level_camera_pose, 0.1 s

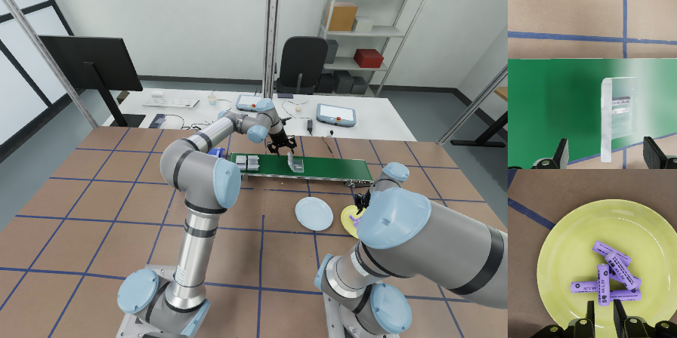R 508 853 469, 0 100 0, 47 0 -88, 21. L 182 768 775, 42 91 -3, 91 -42 -6, 72. Camera 936, 1 75 66, 100 -2 0
R627713367500600500547500412021 L545692444542591497591458494072

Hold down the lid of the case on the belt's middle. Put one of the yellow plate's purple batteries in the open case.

L546693443542591496590458493072
